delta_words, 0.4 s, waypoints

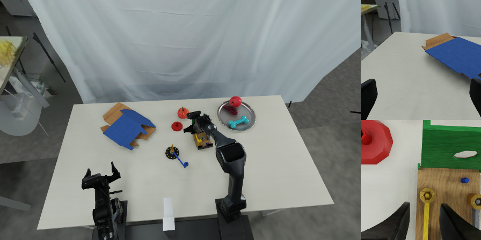R 118 978 583, -7 94 33, 97 -1 23, 31. L -353 884 310, -33 25 91, 94 2 33, 100. Camera 1054, 2 83 56, 100 -3 0

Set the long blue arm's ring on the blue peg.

R left 107 up 20 near 137 tipaway 12 ccw 23 tipleft 7 close 1 L right 0 tipaway 0
